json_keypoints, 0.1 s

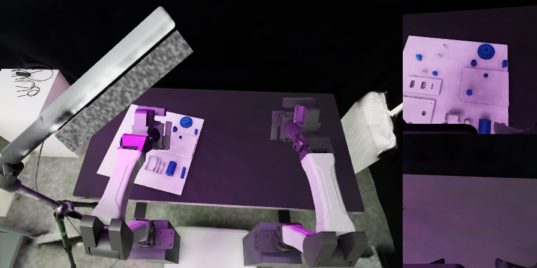R 343 -244 238, 75 2 -66, 2 -100 0, 73. L 319 216 184, 63 -8 -77, -12 -99 0, 66. Camera -105 27 998, 50 3 -87, 3 -100 -2
{"right": {"points": [253.0, -245.5, 317.5, 342.3, -196.9, 238.5, 344.3, -290.2, 238.4]}, "left": {"points": [243.3, 225.0, 277.3, 313.7, 173.0, 184.6, 324.0, 258.3, 184.4]}}

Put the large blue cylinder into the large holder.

{"left": {"points": [239.5, 215.3, 236.5, 291.4, 164.2, 132.5, 306.5, 245.9, 133.0]}}
